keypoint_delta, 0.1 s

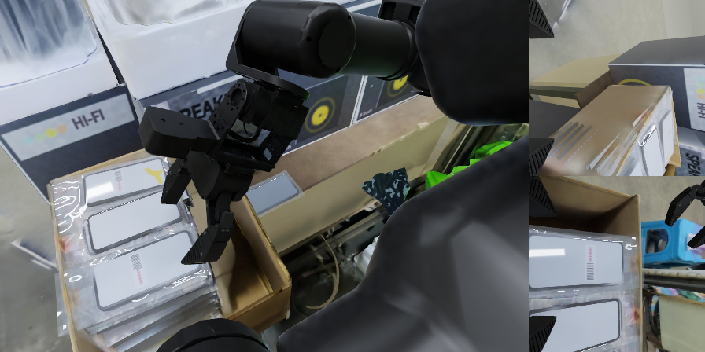R -149 460 249, -55 79 -27, -43 1 90, 108. L -418 525 49, 2 57 82, 100 -4 1, 108. Camera 778, -2 78 62, 100 2 0

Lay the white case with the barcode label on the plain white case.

R529473539495498500496496500
